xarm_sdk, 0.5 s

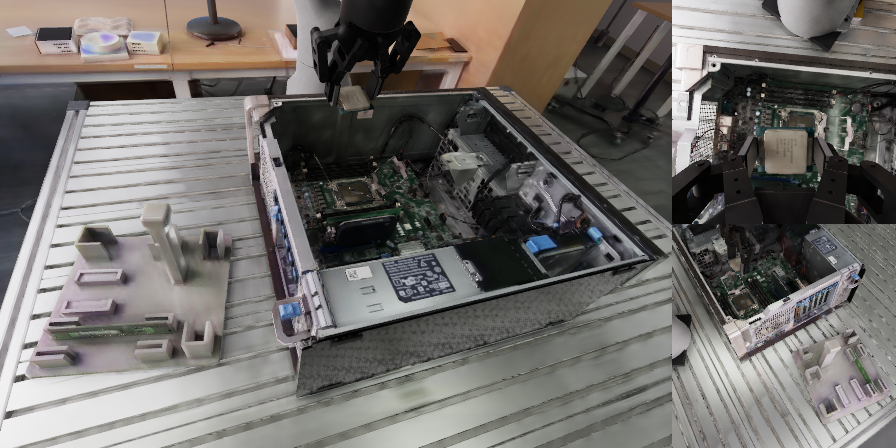R 253 90 235, -21 -9 -97, -55 84 4, 51. Camera 713 127 466, -67 -4 -74, -19 97 12
arm.set_servo_cartesian([253.0, 90.5, 234.6, 177.4, -13.1, -146.3])
arm.set_gripper_position(506)

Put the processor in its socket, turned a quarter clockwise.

arm.set_servo_cartesian([226.8, 121.0, 113.7, 180.1, -11.3, -151.7])
arm.set_gripper_position(106)
